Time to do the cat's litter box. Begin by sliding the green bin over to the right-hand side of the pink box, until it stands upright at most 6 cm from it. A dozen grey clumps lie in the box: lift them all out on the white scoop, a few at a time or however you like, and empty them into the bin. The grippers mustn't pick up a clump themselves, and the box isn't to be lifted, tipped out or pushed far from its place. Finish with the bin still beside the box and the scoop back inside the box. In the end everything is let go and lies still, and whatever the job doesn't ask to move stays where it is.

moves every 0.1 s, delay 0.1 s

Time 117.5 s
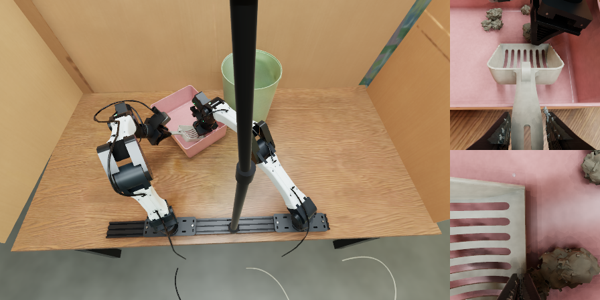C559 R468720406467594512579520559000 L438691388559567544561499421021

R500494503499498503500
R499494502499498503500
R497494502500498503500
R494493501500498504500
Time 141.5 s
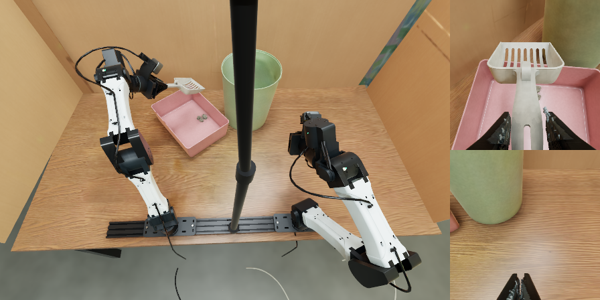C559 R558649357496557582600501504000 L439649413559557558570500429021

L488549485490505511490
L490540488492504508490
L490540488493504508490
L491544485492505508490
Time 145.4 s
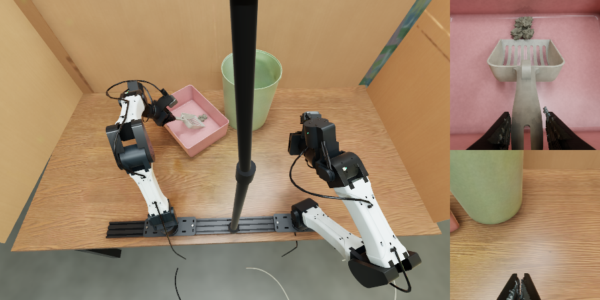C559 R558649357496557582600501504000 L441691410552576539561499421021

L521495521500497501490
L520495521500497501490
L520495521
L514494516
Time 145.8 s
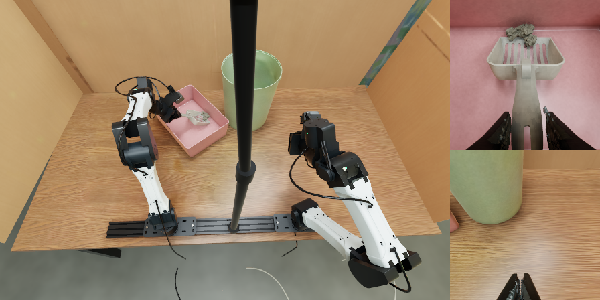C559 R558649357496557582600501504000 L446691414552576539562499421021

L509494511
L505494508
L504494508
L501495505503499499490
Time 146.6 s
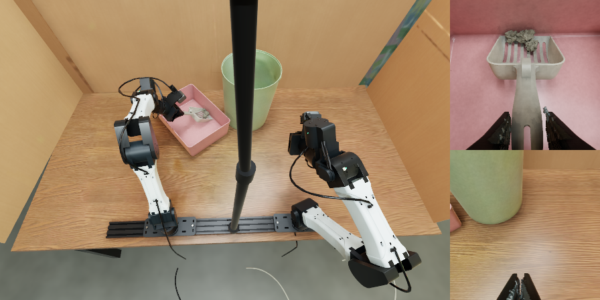C559 R558649357496557582600501504000 L447694417554571544563501422021

L486487480514502481490
L490478479517503480490
L495470479519504479490
L499460477520504478490
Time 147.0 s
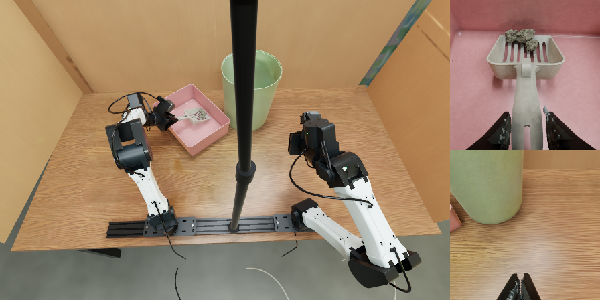C559 R558649357496557582600501504000 L440698412564555553565498424021

L501455475519504478490
L503454475516504479490
L504456476513504480490
L505465482507504485490
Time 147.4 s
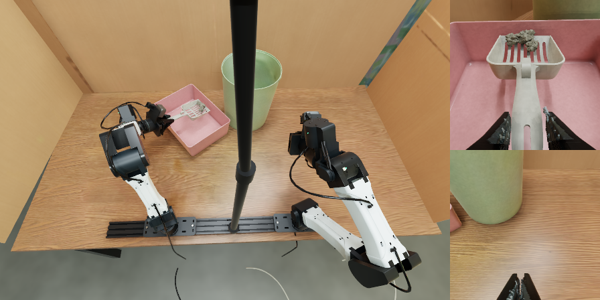C559 R558649357496557582600501504000 L438691407572531562565504424021

L506473486502504489490
L505479491502503494490
L503481493502502496490
L502482493503502497490
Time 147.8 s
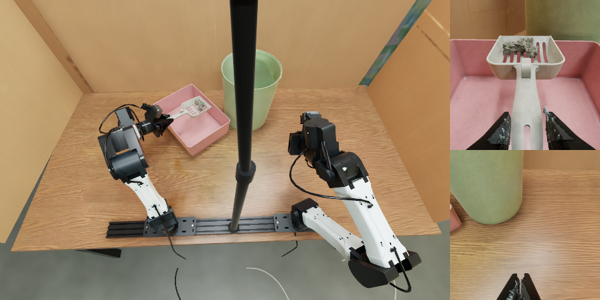C559 R558649357496557582600501504000 L439688405576523561563499422021

L501482494503501498490
L501485495503501499490
L501492497
L500498499
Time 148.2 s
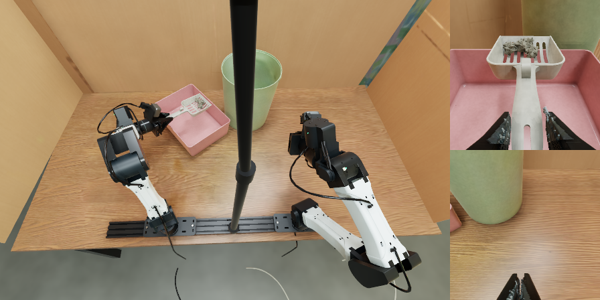C559 R558649357496557582600501504000 L439683404577520561562500422021

hold
hold
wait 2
L500491501501497498490
L500481501502494497490
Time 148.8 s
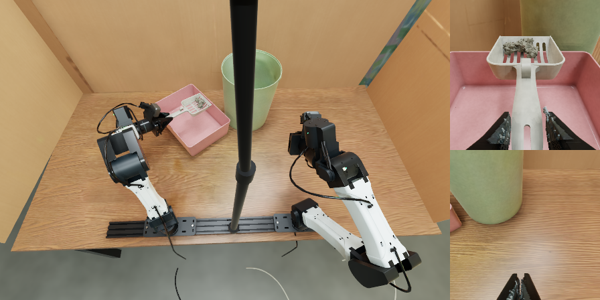C559 R558649357496557582600501504000 L439683404577519561562501422021

L500466500501491493490
L500456500499489490490
L499450501496489490490
L499448502493489491490
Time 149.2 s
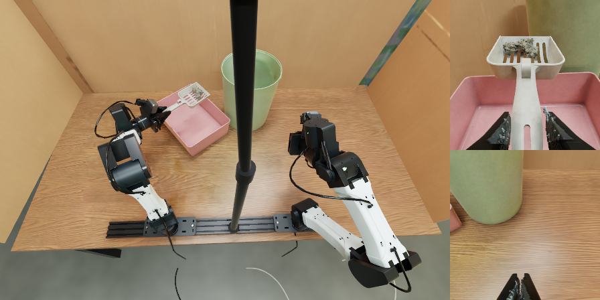C559 R558649357496557582600501504000 L439668403572510568568505427021

L499443505493491495490
L497434509497493499490
L498425511501494503490
L501424509503495505490
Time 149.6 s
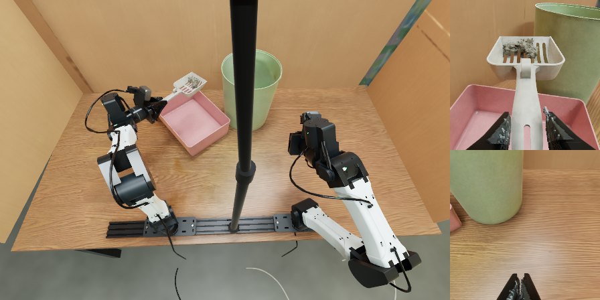C559 R558649357496557582600501504000 L438654402569512571572492431021

L516432511503497506490
L531439512503499508490
L541458514502501508490
L541472515502500508490
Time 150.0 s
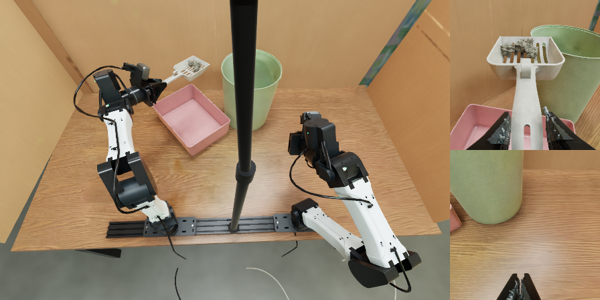C559 R558649357496557582600501504000 L444634404569516570572492431021

L539485515501499507490
L538491516500499507490
L539493517500499506490
L538495519500500506490
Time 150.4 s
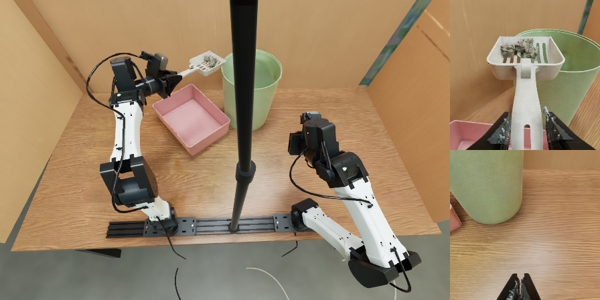C559 R558649357496557582600501504000 L461628405572520567568496427021

L539500521498500505490
L539503522497500505490
L540503521497500505490
L541500520498500505490
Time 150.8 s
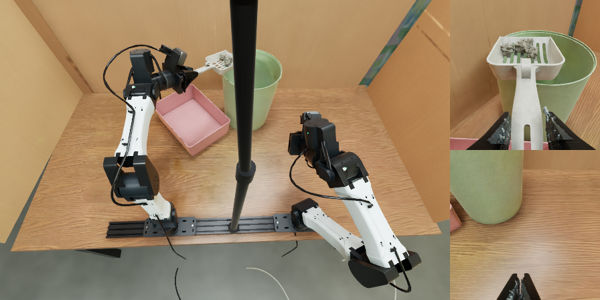C559 R558649357496557582600501504000 L475628408575525562564496424021

L539499520499500505490
L535500519499500504490
L527502517499499504490
L523503516499499503490
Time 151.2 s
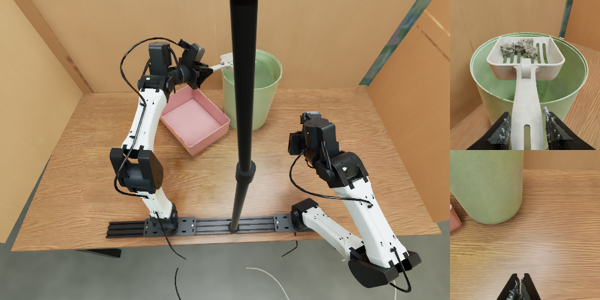C559 R558649357496557582600501504000 L486627411576528559562497421021

L521502515499499503490
L519502514
L517502512500499503490
L515502512
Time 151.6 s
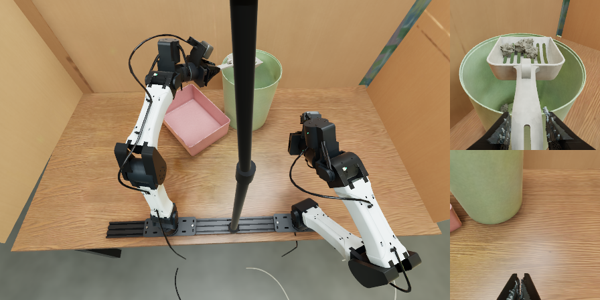C559 R558649357496557582600501504000 L491627412577530557560497420021

L514502512500499502490
L514503511
L514504511499499502490
L513503511
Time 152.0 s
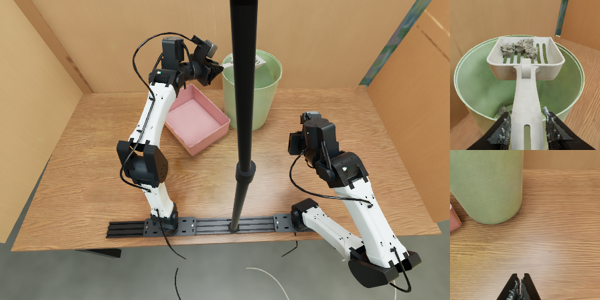C559 R558649357496557582600501504000 L494626413577530556560497420021

L511503511483492490490
L508503510466485477490
L506503509452480467490
L506504509445477462490
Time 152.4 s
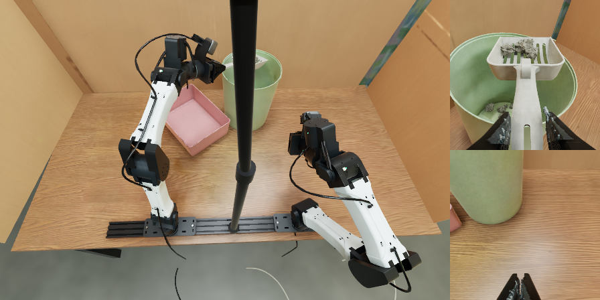C559 R558649357496557582600501504000 L496626414577531556563475426021

L506504509442475459490
L506504509441475458490
L506504509440474458490
L506504509439474457490
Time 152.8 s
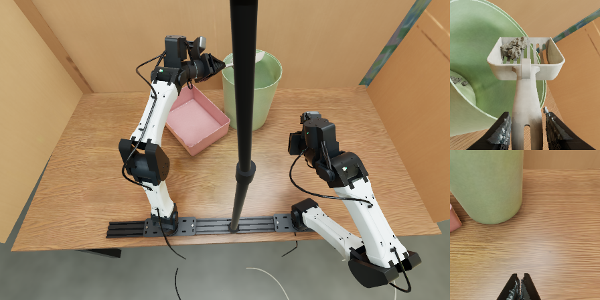C559 R558649357496557582600501504000 L495626414576531557554421471021

L506503509439474457490
L506503509439474457490
L506503509439474457490
L506504510439474457490
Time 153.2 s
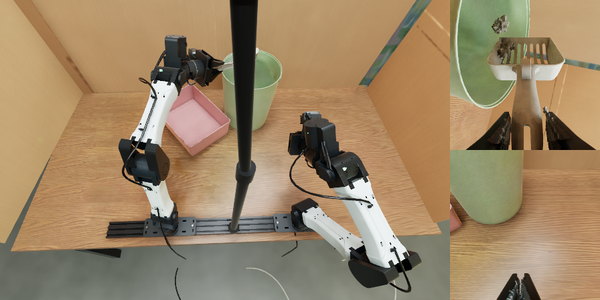C559 R558649357496557582600501504000 L495626414576531557514407533021

L506504510456481469490
L506504510473488482490
L505504510487493492490
L505504510494496497490
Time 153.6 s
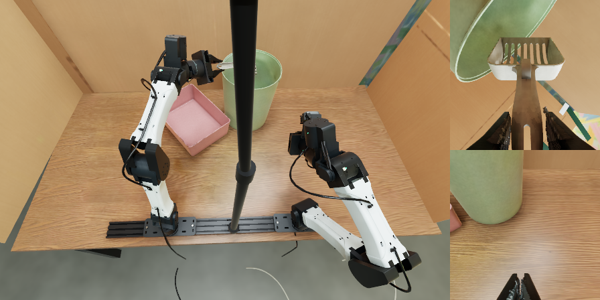C559 R558649357496557582600501504000 L495626414575532557479429567021

L505505509497497499490
L505505509
L505505508
L504503506
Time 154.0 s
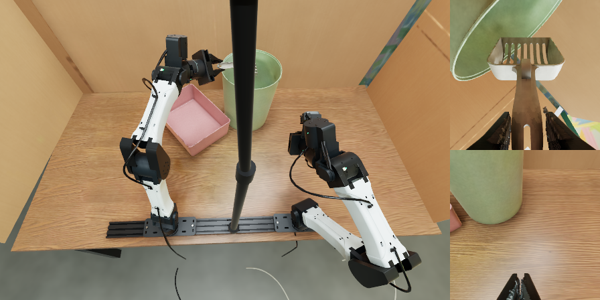C559 R558649357496557582600501504000 L496627415575533558476433570021

L501500503
L500498501
L500497500
L500498500
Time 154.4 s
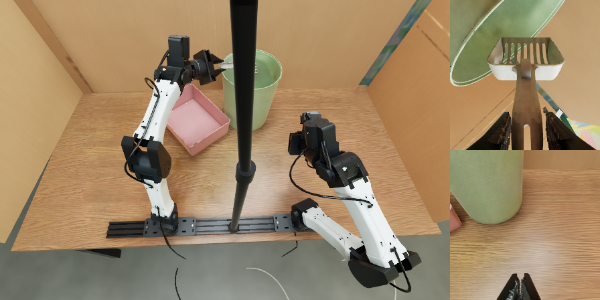C559 R558649357496557582600501504000 L496628417574533558475433570021

hold
hold
hold
L500501499517508513490
L501501499534515525490
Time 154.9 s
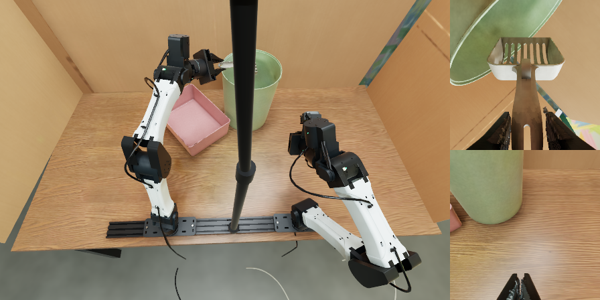C559 R558649357496557582600501504000 L496628417574533559476431568021

L501500499548520536490
L501501499554523541490
L500500499558524543490
L500500500560525545490
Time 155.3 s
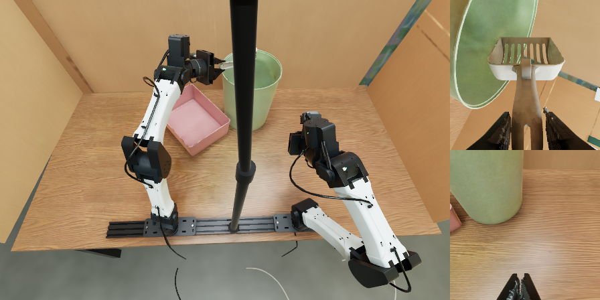C559 R558649357496557582600501504000 L497627417574532559512407535021

L500501500561525546490
L500501499561526546490
L500501499561526546490
L500501499561525546490
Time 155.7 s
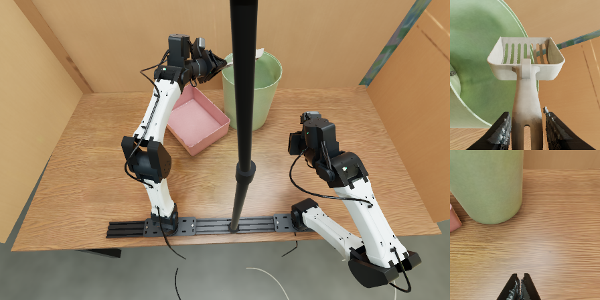C559 R558649357496557582600501504000 L497627416575531558553419474021

L485501498546518535490
L470502497532511525490
L466502495519506516490
L456501492512503511490
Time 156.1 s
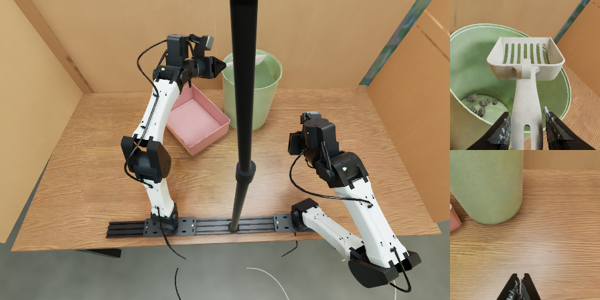C559 R558649357496557582600501504000 L494628417575532558566459437021

L455495487511503508490
L453492484511503507490
L465491484509503505490
L466493484508504505490
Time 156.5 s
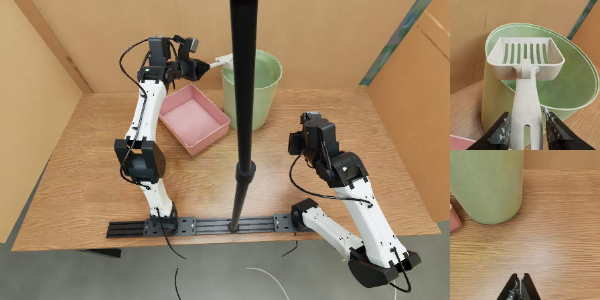C559 R558649357496557582600501504000 L480629418571533562570471435021

L464495484508504505490
L456495485509503506490
L466493485508503505490
L468492484508503505490
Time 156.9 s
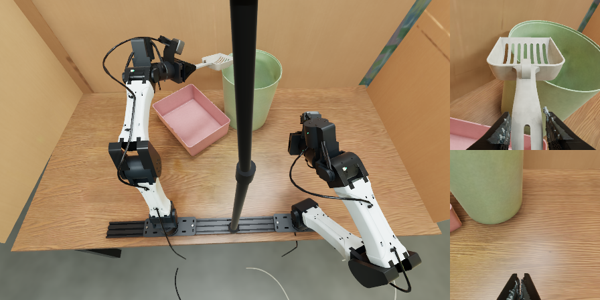C559 R558649357496557582600501504000 L467629417570534563571478433021

L466491484509504505490
L458489484510503506490
L468487486510503505490
L470492489510504506490
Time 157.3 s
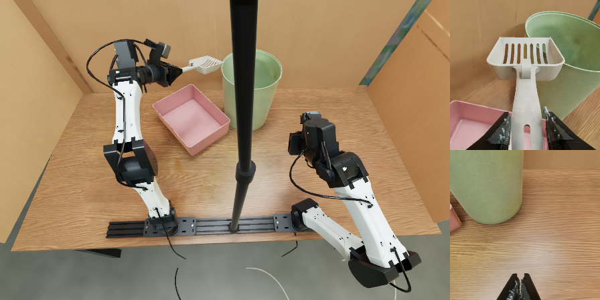C559 R558649357496557582600501504000 L455630415567535565573484433021

L469502490508504507490
L461508491507503508490
L470508495506503507490
L481520497502504507490
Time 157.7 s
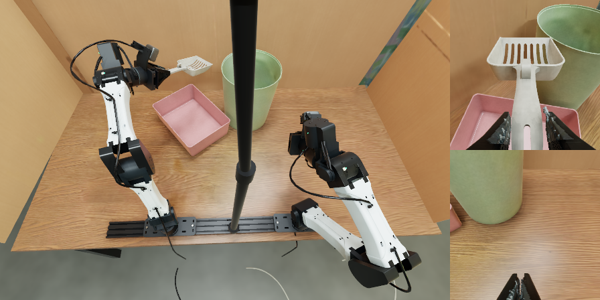C559 R558649357496557582600501504000 L444631412565537566573493432021

L490530497499504508490
L490539497496503510490
L489536498496501508490
L489544497493501508490
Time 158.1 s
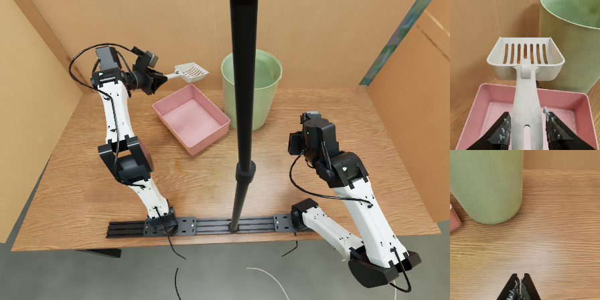C559 R558649357496557582600501504000 L442638412564543564571499430021

L490549494491501509490
L491555492489502510490
L492545493491502508490
L493546490491503508490
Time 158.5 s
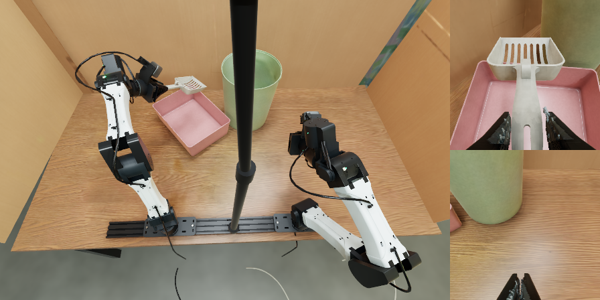C559 R558649357496557582600501504000 L440650411560553560571501429021

L495548487491504509490
L496553484489505510490
L496542486491504508490
L496543485492505506490
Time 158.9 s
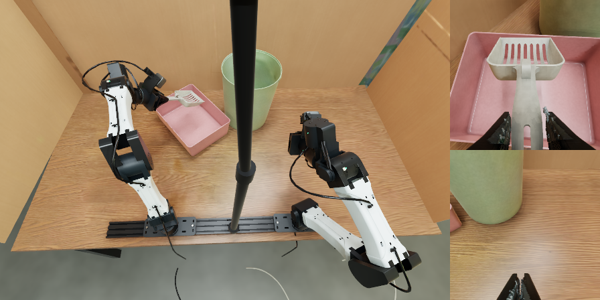C559 R558649357496557582600501504000 L438662408555563554569502427021

L498546484492505505490
L498549483491506505490
L497547486495504503490
L497546489498503500490
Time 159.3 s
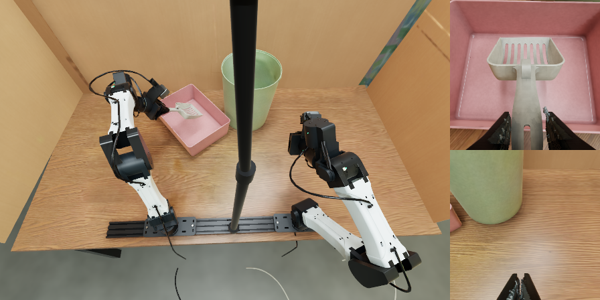C559 R558649357496557582600501504000 L437674405553570547565501424021

L499534488497502498490
L500528488498502496490
L498526491500501496490
L498528489499501495490
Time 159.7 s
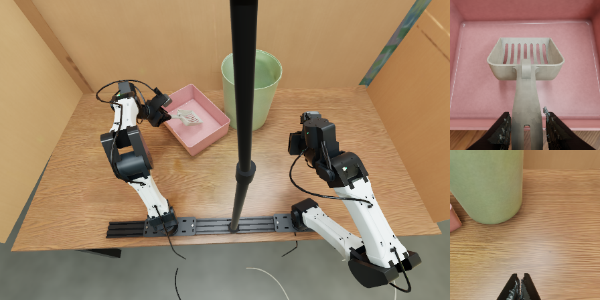C559 R558649357496557582600501504000 L437684404553571546563503423021

L498524488499501494490
L499521490499501493490
L500519490499501493490
L500518490499501493490
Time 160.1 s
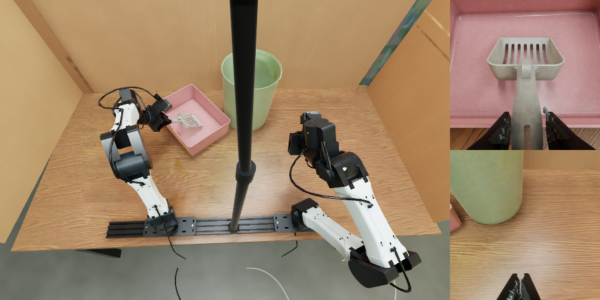C559 R558649357496557582600501504000 L436690403554570547563503423021

L500513490499500494490
L500513490499500494490
L500513490499500493490
L500514489499500493490
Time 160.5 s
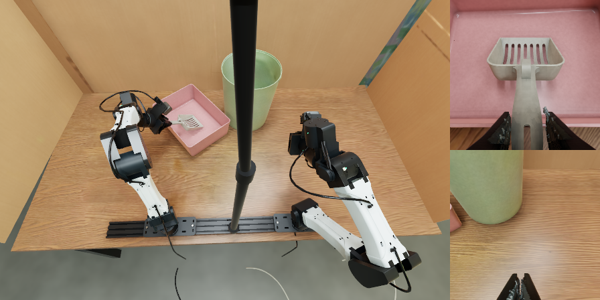C559 R558649357496557582600501504000 L436693403555568548563504423021

L500513490499501493490
L501511490498501494490
L501508491498501494490
L501507491498500495490
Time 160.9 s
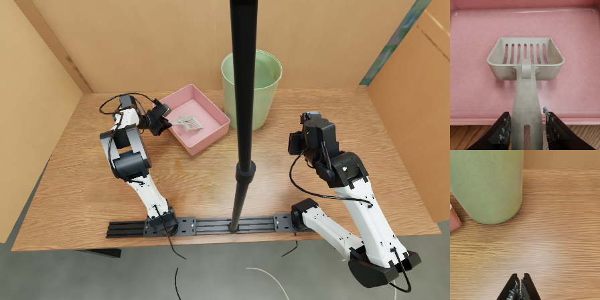C559 R558649357496557582600501504000 L435694403556567548563503422021

L501507491498500495490
L501507491498500495490
L500505493498500496490
L501503496
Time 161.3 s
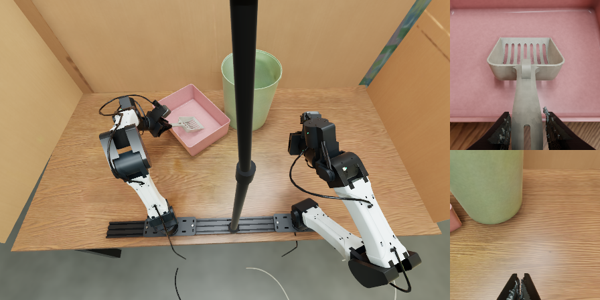C559 R558649357496557582600501504000 L435695401558566548563501423021

L501502497
L501502497
L500501498
hold
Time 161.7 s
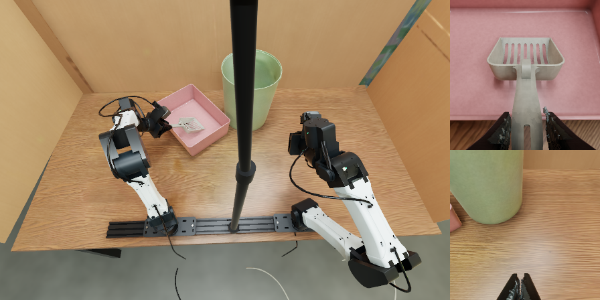C559 R558649357496557582600501504000 L436696401559565547563499422021

hold
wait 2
L499501500500500501534
L499501500500500501534
L499501500500500501524
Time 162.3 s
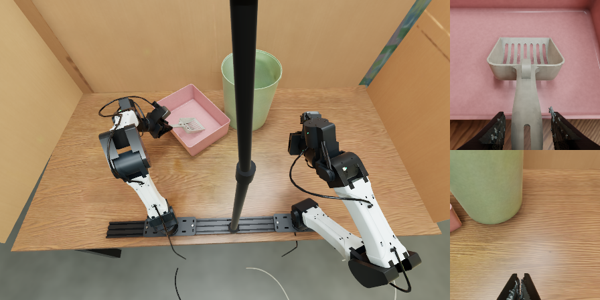C559 R558649357496557582600501504000 L436696400560565547563499422041

hold
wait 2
L493492495
L486483491
L479471490
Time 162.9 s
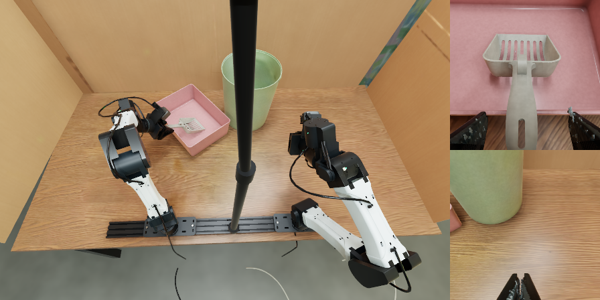C559 R558649357496557582600501504000 L435697398560566545563495423053

L475458494507501503500
L475449495509502503500
L477443494511502504500
L481442497512502504500
